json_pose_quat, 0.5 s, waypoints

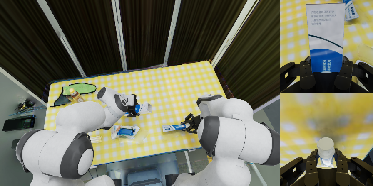R 348 -294 47, 1 62 -78, -100 2 1, 33. L 464 8 117, 0 -56 -83, -98 14 -10, 51. Camera 64 15 1110, 47 -3 -88, -7 -100 -1
{"right": {"position": [0.348, -0.294, 0.047], "rotation": [0.234, -0.659, 0.676, 0.234], "gripper": 0.033}, "left": {"position": [0.464, 0.008, 0.117], "rotation": [0.187, 0.614, -0.733, 0.225], "gripper": 0.051}}

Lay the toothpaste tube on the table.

{"right": {"position": [0.349, -0.295, 0.025], "rotation": [0.230, -0.667, 0.669, 0.235], "gripper": 0.007}, "left": {"position": [0.473, 0.018, 0.140], "rotation": [0.303, 0.599, -0.657, 0.343]}}
